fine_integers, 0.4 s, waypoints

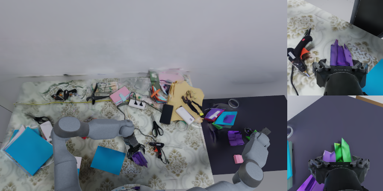R 414 -894 28, 32 -44 -84, -81 -58 0, 101. L 276 -26 67, -45 -26 -86, -54 84 3, 91. Camera 79 -47 1321, 48 -2 -88, -4 -100 0
41422,-89426,2784,24792,-12727,7428,10144,27555,-2640,6652,7446,-25008,1647,9050

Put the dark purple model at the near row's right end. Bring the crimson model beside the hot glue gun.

42028,-88156,8679,25106,-12432,7307,10180,27824,-2479,11336,7826,-24963,1775,9230
